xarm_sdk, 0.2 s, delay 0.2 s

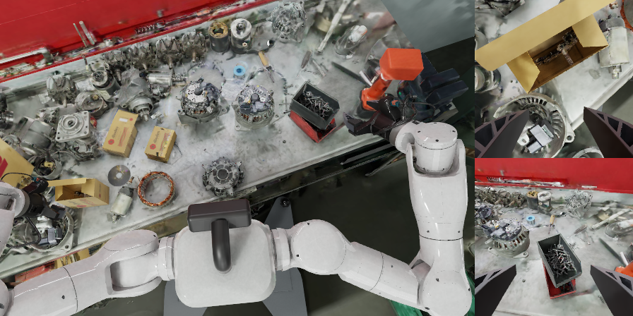R 360 -408 348, 75 31 -58, 38 -92 0, 80. L 198 532 169, 13 -6 -99, -47 -88 -1, 70. Camera -48 -31 1150, 35 -2 -94, -9 -100 -1
right.set_servo_cartesian([359.7, -407.7, 347.6, -179.9, -54.6, 22.3])
right.set_gripper_position(850)
left.set_servo_cartesian([197.9, 532.3, 168.8, -179.6, -8.2, -28.4])
left.set_gripper_position(743)

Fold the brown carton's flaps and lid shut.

left.set_servo_cartesian([234.6, 497.6, 187.3, -179.7, -14.6, 1.4])
left.set_gripper_position(751)
